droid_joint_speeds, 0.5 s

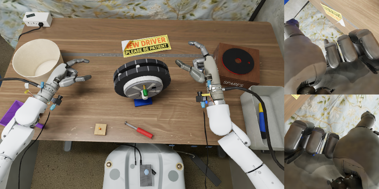R joints -64 -43 -20 -111 10 5 -28, 585 -152 249, 55 82 -16, -84 54 -9, 80, tips -48 -130 235, -46 -228 234, -9 -152 134, 12 -153 130, 32 -156 123. L joints 57 50 18 -83 -27 -22 -6, 573 238 153, 18 -94 -30, 95 25 -21, 75, tips -62 128 229, -65 220 229, -23 155 128, -2 156 126, 18 165 120. Camera 163 4 823, 41 0 -91, 0 -100 0

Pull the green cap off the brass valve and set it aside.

[-0.22, -0.22, -0.01, -0.43, -0.62, -0.30, -0.34, 0.30, 0.005, -0.010, 0.001, 0.005, 0.014, 0.003, 0.000, 0.000, 0.000, 0.000, 0.000, 0.000, 0.000, 0.000, 0.000, 0.17, 0.41, -0.11, -0.03, 0.30, -0.23, -0.04, 0.39, 0.006, 0.014, 0.001, 0.007, -0.019, 0.002, 0.000, 0.000, 0.000, 0.000, 0.000, 0.000, 0.000, 0.000, 0.000]
